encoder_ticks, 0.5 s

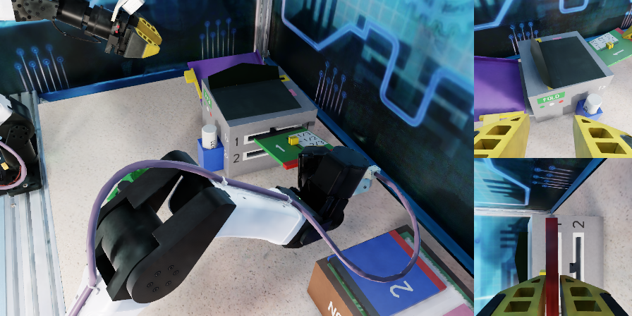R joints 12 128 87 21 -46 68, 545 -58 145, 47 85 -23, -1 -26 -97, 8. L joints 6 56 49 -20 25 11, 331 266 263, 85 -34 -41, -37 -93 0, 33. Camera 160 -514 658, 32 67 -67, 91 -41 3
2187,3499,3034,2288,1524,2827,8,2111,2687,2611,1821,2327,2178,33

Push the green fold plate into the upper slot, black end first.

2189,3506,3036,2282,1516,2824,0,2111,2686,2608,1824,2327,2178,34
